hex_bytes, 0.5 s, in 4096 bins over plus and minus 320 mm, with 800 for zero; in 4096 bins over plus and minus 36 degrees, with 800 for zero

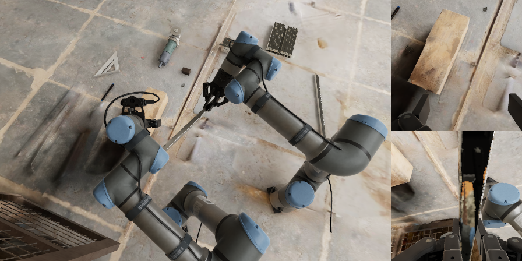R 53 840 442, -43 75 -50, 75 -1 -66, 20. L -211 827 364, -2 89 46, 100 0 3, 88. Camera 1269, 0 93 37, 100 0 0

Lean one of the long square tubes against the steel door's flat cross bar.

800800800800800800FF9946BFB7834D080CDF8000
